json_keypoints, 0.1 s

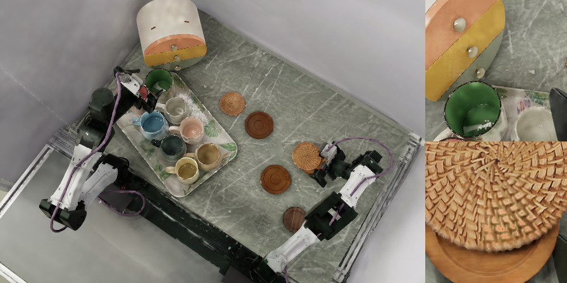R 447 -286 31, 3 78 -62, 100 -2 1, 89. L 282 316 331, 98 -8 -16, -10 -99 -13, 92. Camera -21 -125 1439, 22 15 -96, 56 -83 0
{"right": {"points": [443.8, -379.6, 104.9, 392.6, -284.2, 29.9, 501.1, -286.8, 31.2]}, "left": {"points": [163.6, 325.5, 350.4, 276.1, 261.0, 323.9, 287.3, 371.2, 338.7]}}

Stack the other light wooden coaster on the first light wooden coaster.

{"right": {"points": [443.6, -379.8, 103.2, 400.2, -284.2, 28.5, 494.0, -287.1, 29.3]}, "left": {"points": [163.6, 325.6, 350.3, 276.1, 261.0, 323.9, 287.3, 371.2, 338.7]}}
